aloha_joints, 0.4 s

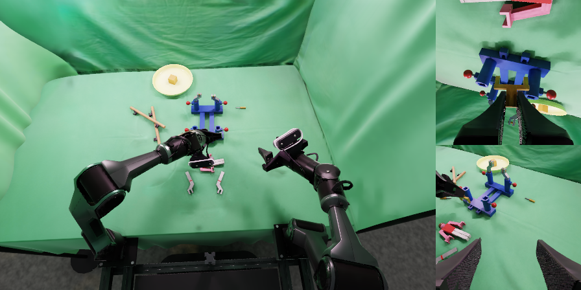R joints -15 56 -22 75 38 -99, 265 -230 175, 72 43 -54, 52 -86 1, 69. L joints -50 109 -77 34 37 100, 354 -2 98, 63 -16 -76, -1 98 -21, 14. Camera -89 -36 883, 45 -2 -89, -3 -100 1
[-0.866, 1.906, -1.350, 0.587, 0.641, 1.751, 0.14, -0.269, 0.971, -0.392, 1.313, 0.671, -1.732, 0.69]

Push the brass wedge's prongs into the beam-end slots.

[-0.920, 2.118, -1.550, 0.681, 0.825, 1.764, 0.00, -0.269, 0.971, -0.392, 1.312, 0.671, -1.732, 0.70]
